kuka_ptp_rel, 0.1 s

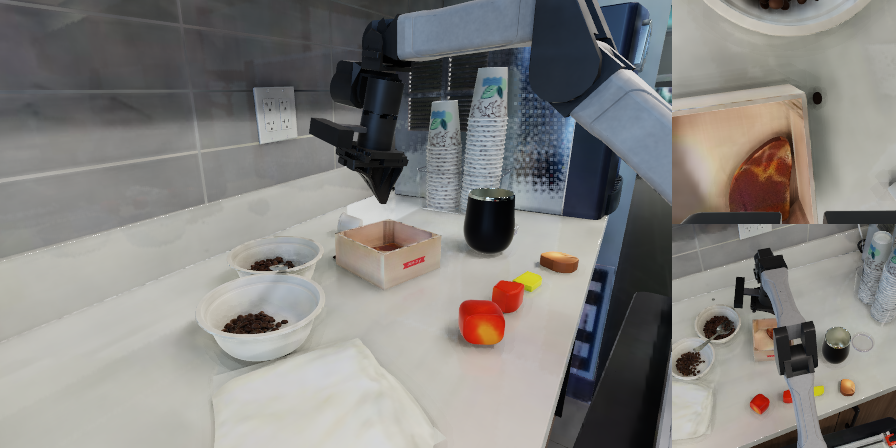R joints -2 138 137 -78 -5 -75, 496 -47 114, 20 8 -98, 94 -29 17, 0. Camera 103 481 280, 66 -68 -31, -72 -69 -4

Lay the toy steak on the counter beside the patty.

PTP_REL {A1 -0.14, A2 1.67, A3 1.19, A4 -0.32, A5 -0.05, A6 0.17}
